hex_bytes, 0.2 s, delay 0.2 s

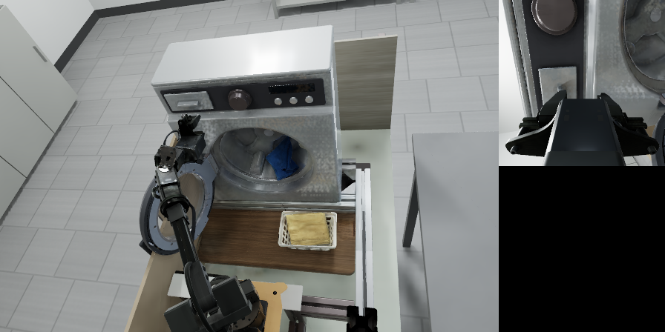R -240 519 543, 19 24 95, -4 97 -24, 33. Camera 927, -19 77 62, 97 24 0

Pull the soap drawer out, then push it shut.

7E07C385382E80C7FA658
